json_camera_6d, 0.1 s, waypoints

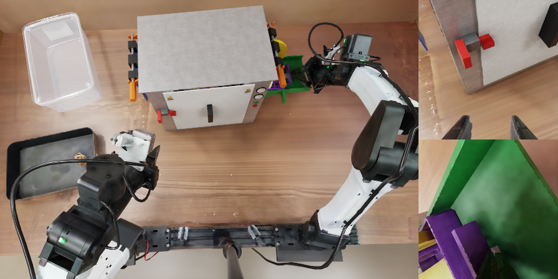R 277 -215 788, -56 -25 79, 52 63 57, 0. L -137 21 573, 27 -56 78, 94 31 -10, 26. Camera 783, -1 -30 -96
{"right": {"position": [0.277, -0.215, 0.788], "rotation": [0.643, -0.734, 0.218, 0.524, 0.630, 0.574], "gripper": 0.000}, "left": {"position": [-0.137, 0.021, 0.573], "rotation": [0.188, -0.765, -0.615, 0.944, 0.313, -0.100], "gripper": 0.026}}

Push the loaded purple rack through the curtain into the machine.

{"right": {"position": [0.275, -0.213, 0.787], "rotation": [0.634, -0.737, 0.233, 0.521, 0.630, 0.575], "gripper": 0.000}, "left": {"position": [-0.137, 0.021, 0.573], "rotation": [0.188, -0.766, -0.615, 0.944, 0.313, -0.101], "gripper": 0.026}}
